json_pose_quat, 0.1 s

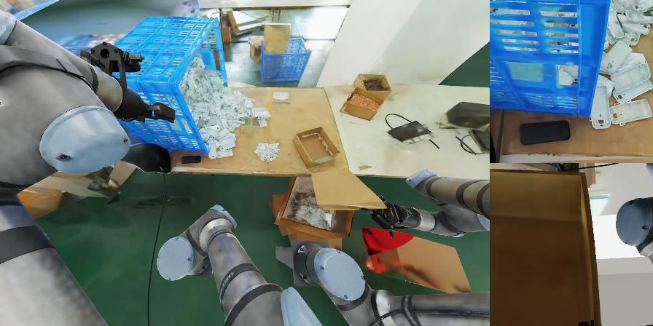R 207 -415 167, 14 99 7, -99 14 8, 4. L 370 312 437, 50 3 -87, 3 -100 -2, 87. Camera 58 18 758, 48 6 -88, 7 -100 -3
{"right": {"position": [0.207, -0.415, 0.167], "rotation": [0.533, -0.426, 0.534, 0.499], "gripper": 0.004}, "left": {"position": [0.370, 0.312, 0.437], "rotation": [0.011, -0.966, -0.011, -0.257], "gripper": 0.087}}

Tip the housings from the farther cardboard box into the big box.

{"right": {"position": [0.232, -0.345, 0.253], "rotation": [0.398, -0.511, 0.655, 0.389], "gripper": 0.000}}
